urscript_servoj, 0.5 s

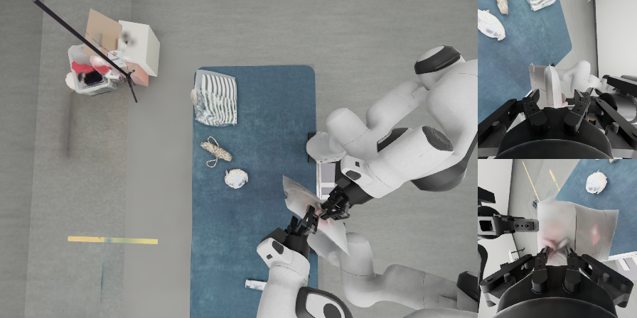R joints 41 -83 11 -166 23 126 27, 171 15 463, 38 59 -71, -38 -59 -71, 35. L joints 5 -36 -10 -133 -45 73 -18, 247 29 469, -40 -59 -70, -38 -59 71, 75. Camera 449 -99 1078, 0 -7 -100, -100 -3 0
servoj([0.7071, -1.4548, 0.1858, -2.8907, 0.4071, 2.2004, 0.4768]) # right
rq_move(151) # right
servoj([0.0835, -0.6340, -0.1752, -2.3153, -0.7900, 1.2736, -0.3183]) # left
rq_move(31) # left

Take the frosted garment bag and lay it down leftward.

rq_move(182) # right
servoj([0.0758, -0.7153, -0.1949, -2.4001, -0.8140, 1.3169, -0.3198]) # left
rq_move(43) # left
